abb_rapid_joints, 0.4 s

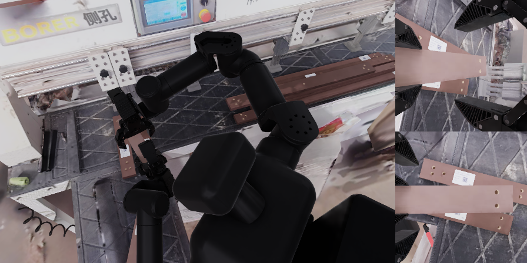R joints -101 -41 106 -104 -173 0 -76, 475 -131 175, 13 -6 -99, -42 -91 0, 95. L joints -20 10 -48 -118 54 57 55, 439 -112 118, 74 -34 -58, -42 -91 0, 56. Camera -1 179 1032, 30 -46 -84, -83 -55 0
T_ROB_R: MoveAbsJ [-100.7,-40.9,106.1,-104.1,-173.4,-0.1,-76.0], vmax, fine, tool0;
T_ROB_R: g_MoveTo 95.2;
T_ROB_L: MoveAbsJ [-19.6,9.6,-48.2,-118.2,53.8,57.2,55.4], vmax, fine, tool0;
T_ROB_L: g_MoveTo 56.0;

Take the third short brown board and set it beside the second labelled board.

T_ROB_R: MoveAbsJ [-99.7,-40.5,106.6,-103.3,-172.6,0.0,-75.0], vmax, fine, tool0;
T_ROB_R: g_MoveTo 95.6;
T_ROB_L: MoveAbsJ [-19.8,9.7,-48.4,-118.1,53.9,57.2,55.5], vmax, fine, tool0;
T_ROB_L: g_MoveTo 37.4;
